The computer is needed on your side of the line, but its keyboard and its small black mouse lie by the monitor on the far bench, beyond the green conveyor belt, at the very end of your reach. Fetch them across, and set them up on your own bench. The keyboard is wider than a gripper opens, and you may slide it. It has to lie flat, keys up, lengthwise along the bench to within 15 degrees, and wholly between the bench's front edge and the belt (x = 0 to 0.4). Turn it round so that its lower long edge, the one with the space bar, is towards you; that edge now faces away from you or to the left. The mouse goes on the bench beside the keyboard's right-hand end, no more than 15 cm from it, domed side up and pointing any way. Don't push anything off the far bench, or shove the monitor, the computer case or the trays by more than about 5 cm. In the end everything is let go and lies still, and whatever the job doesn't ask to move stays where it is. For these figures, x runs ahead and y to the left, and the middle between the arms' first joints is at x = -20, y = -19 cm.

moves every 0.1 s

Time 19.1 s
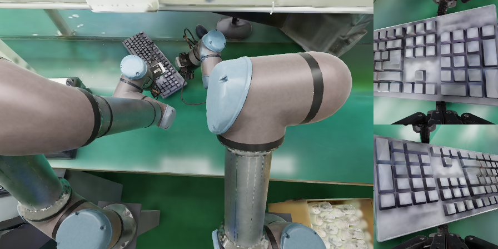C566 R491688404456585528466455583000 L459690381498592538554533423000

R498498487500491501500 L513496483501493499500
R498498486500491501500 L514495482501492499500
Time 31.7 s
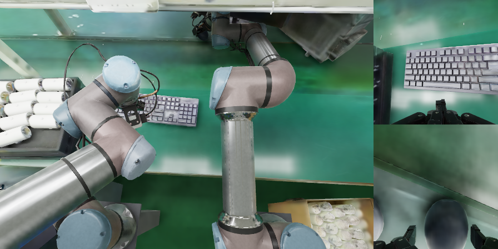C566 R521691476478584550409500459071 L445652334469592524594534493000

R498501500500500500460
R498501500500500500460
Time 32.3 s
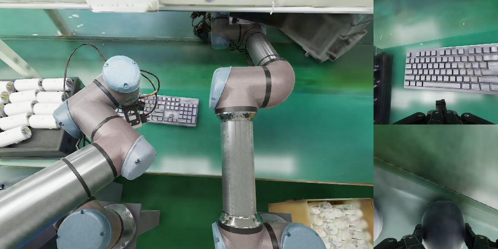C566 R521691476478584550409500459061 L445652334469592524594534493000

hold
hold
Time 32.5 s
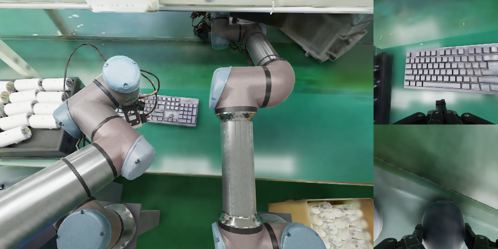C566 R521691476478583550409500459060 L445652334469592524594534493000

R500496498
R500492496
R501479490
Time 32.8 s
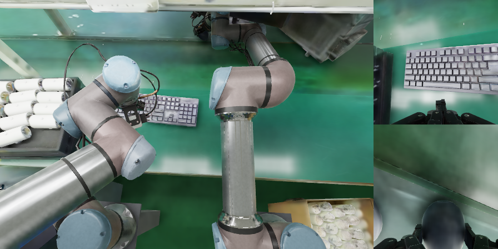C566 R521691475478584550409500459060 L445652334469592524594534493000

R501467485500501500490
R503460472500503500490
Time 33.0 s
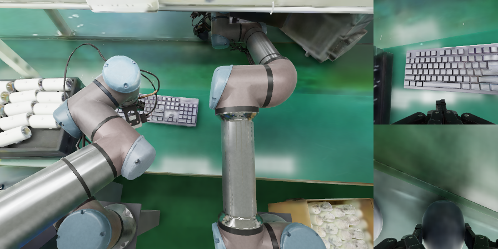C566 R521690474478584550409500459060 L445652334469592524594534493000

R505457459501505500490
R507466437501507500490
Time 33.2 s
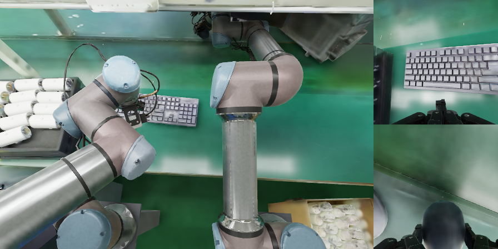C566 R521685471478584550408500460060 L445652334469592524594534493000

R509475418501509500490
R511483402501511500490
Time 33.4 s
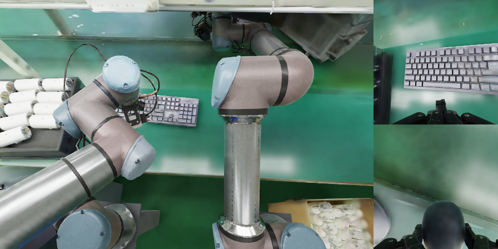C566 R522681460480584551407500464060 L445652334469592524594534493000

R512488390500512500490
R512491383500513500490
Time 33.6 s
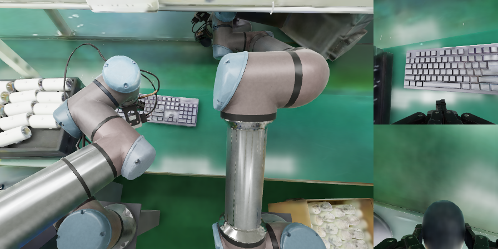C566 R523680448483584552405500469060 L445652334469592524594534493000

R512493380500513500490
R513494378501513500490
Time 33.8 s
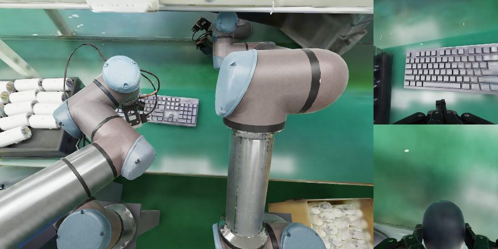C566 R525680434486584552403500474060 L445652334469592524594534493000

R513494377501513500490
R513495377501513500490
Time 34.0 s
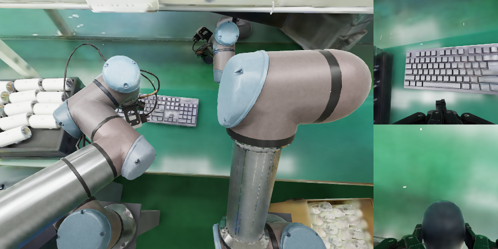C566 R526679419489584553402500479060 L445652334469592524594534493000

R513495377501513500490
R513495378501513500490
